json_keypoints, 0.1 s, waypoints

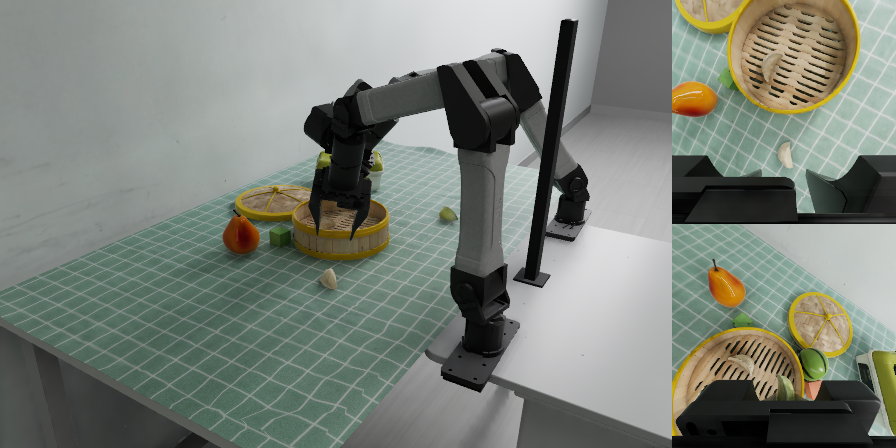R 435 10 115, 62 17 -77, 50 -84 22, 22. L 330 237 105, 26 -20 -94, -87 -47 -14, 62. Camera -237 1135 594, 49 -77 -41, -85 -53 0
{"right": {"points": [360.5, -9.7, 207.2, 424.1, 28.1, 110.3, 445.3, -7.5, 119.7]}, "left": {"points": [298.4, 260.7, 217.9, 294.6, 217.4, 98.8, 365.8, 255.8, 110.6]}}

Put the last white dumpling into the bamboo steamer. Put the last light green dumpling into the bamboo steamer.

{"right": {"points": [365.1, 13.9, 165.2, 430.2, 31.5, 65.5, 439.8, 14.7, 70.7]}, "left": {"points": [281.3, 278.2, 211.4, 285.6, 234.8, 92.4, 350.3, 282.8, 105.2]}}
